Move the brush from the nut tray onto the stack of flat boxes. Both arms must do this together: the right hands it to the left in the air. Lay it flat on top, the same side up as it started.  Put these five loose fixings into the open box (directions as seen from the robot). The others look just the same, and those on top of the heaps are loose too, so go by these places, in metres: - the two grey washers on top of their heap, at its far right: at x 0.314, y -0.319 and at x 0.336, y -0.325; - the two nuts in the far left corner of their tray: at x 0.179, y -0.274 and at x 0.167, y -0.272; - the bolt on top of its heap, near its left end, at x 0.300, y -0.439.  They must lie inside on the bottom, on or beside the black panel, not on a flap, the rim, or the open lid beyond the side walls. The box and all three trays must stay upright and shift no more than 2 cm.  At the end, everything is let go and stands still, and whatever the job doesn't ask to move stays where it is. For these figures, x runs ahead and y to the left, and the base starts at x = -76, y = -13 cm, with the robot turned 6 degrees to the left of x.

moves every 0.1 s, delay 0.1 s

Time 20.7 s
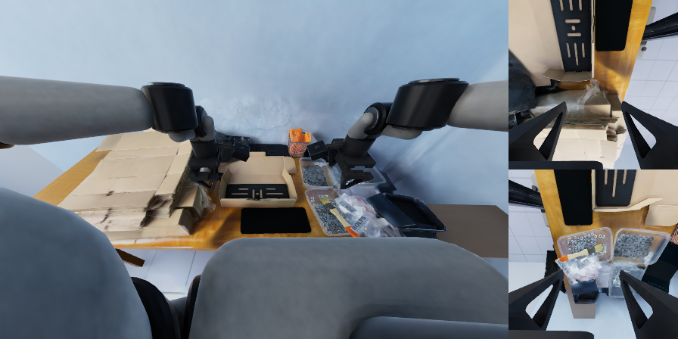C546 R561582318502600501502499600089e610505252 L468583319500600502499502400089e417506254

B519497500
B519497500
B519497500
B519497500
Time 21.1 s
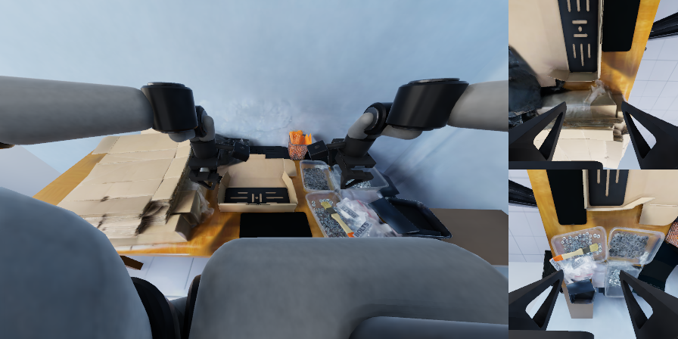C546 R561581320502600501502499600089e610505254 L468582321500600502499502400089e417506256

B519496500
B515497500
B510498500
B505498500
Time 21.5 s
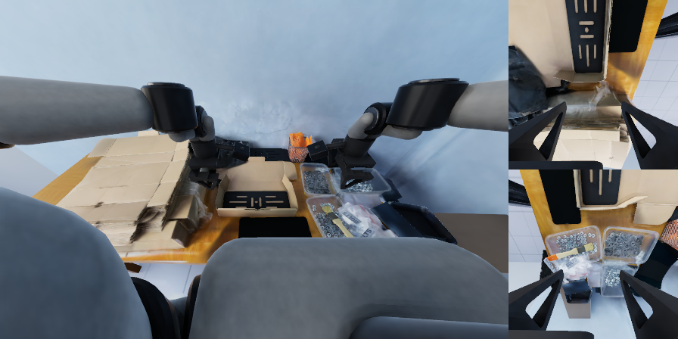C546 R561582321502600501502499600089e610506255 L468583321500600502500502400089e418507256

hold
hold
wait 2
R501501496500496500500
R503503493500492500500
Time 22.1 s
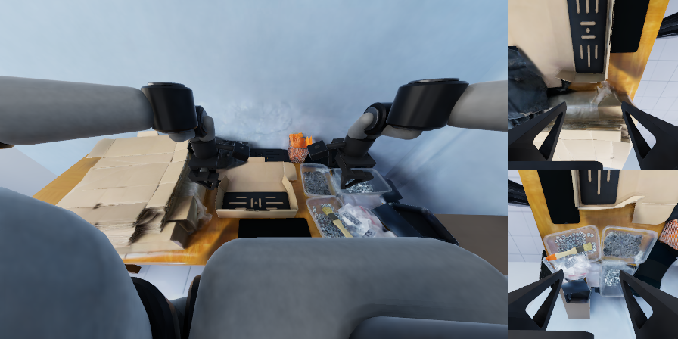C546 R561582321502600501500499600089e611506254 L468583321500600502500502400089e418507256

R507507488500485499491
R507508486501480499491
R508509483500476499489e497492470
R509509484500474499495e495492471
